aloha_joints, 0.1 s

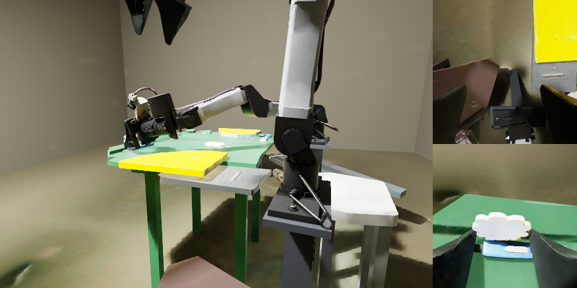R joints 44 175 154 6 49 -1, 594 85 33, 98 -11 -17, -7 -97 22, 62. L joints 11 86 111 -87 5 11, 280 356 316, 49 1 -87, -1 -100 -2, 87. Camera -37 783 199, 39 -90 -20, -92 -40 0
[0.192, 1.495, 1.942, -1.511, 0.083, 0.186, 1.00, 0.766, 3.051, 2.681, 0.105, 0.860, -0.025, 0.71]

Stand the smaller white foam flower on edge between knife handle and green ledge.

[0.192, 1.495, 1.942, -1.511, 0.083, 0.186, 1.00, 0.765, 3.055, 2.700, 0.089, 0.858, -0.020, 0.85]
